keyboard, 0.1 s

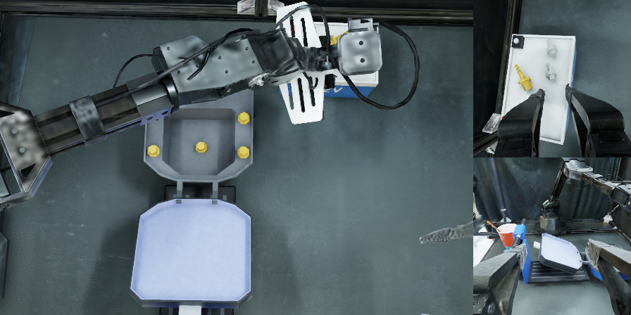R 188 576 -13, -100 -4 3, 3 -1 100, 69. L 125 775 280, 54 80 26, 13 23 -97, 23. Camera 883, -1 98 19, 100 1 0

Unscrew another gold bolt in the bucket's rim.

L> a9 s5 i4 e10 j5
